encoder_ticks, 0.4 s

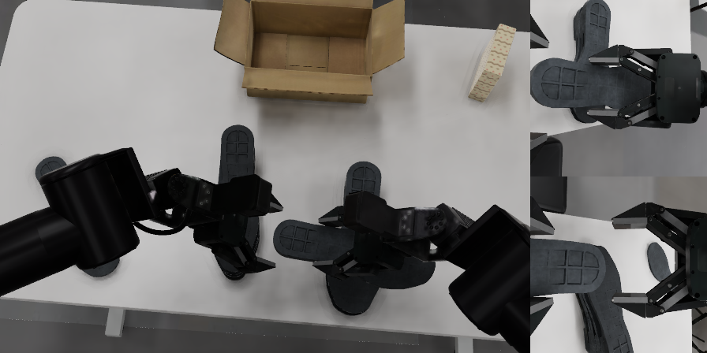R joints -38 -45 53 -108 -20 33 50, 410 -43 149, 1 72 -70, 100 0 1, 60. L joints -50 51 -66 -114 33 37 -40, 403 36 167, 2 -71 -71, -100 -2 -1, 78. Camera 142 6 1094, 36 5 -93, 15 -99 0
1618,1537,2655,816,1816,2422,2620,60,1477,2623,1298,756,2418,2468,1594,78

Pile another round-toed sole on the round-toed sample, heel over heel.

1706,1516,2577,765,1744,2493,2463,27,1547,2733,1375,670,2537,2514,1750,79
